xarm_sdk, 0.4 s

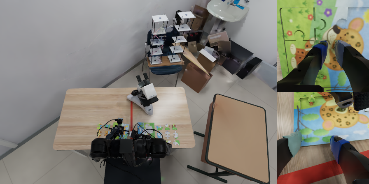R 179 41 15, 25 84 -49, 96 -27 1, 40. L 243 101 15, 35 -6 -93, -14 -99 1, 11. Camera -155 -47 1329, 51 -1 -86, 0 -100 1
right.set_servo_cartesian([178.9, 40.8, 15.0, 178.7, -60.8, 75.2])
right.set_gripper_position(332)
left.set_servo_cartesian([242.9, 100.6, 14.7, 179.7, -20.8, -8.1])
left.set_gripper_position(90)

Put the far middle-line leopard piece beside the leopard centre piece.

right.set_servo_cartesian([167.3, 22.7, -5.6, 179.3, -55.1, 75.2])
right.set_gripper_position(334)
left.set_servo_cartesian([243.1, 100.9, 20.3, 179.9, -20.3, -7.7])
left.set_gripper_position(34)
